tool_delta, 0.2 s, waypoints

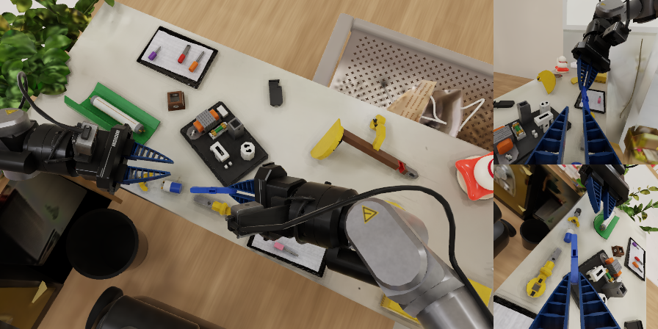R -19 644 144, -71 63 31, -7 -50 86, 9. L -144 627 183, 99 -3 -15, -15 -8 -98, 18. Camera 758, 0 96 29, 100 0 0

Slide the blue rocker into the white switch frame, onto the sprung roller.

R454472499466505576491 L500500500499500500501
